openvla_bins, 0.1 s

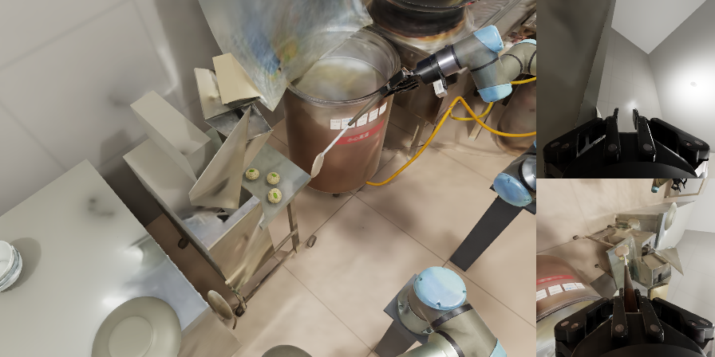R 372 -276 1167, -74 31 59, -63 -5 -77, 24. L -282 638 935, -93 -32 -20, 27 -17 -95, 30. Camera 1899, -12 -56 -82

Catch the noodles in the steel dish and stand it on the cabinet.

128 128 128 128 128 128 1 132 114 143 120 122 137 88
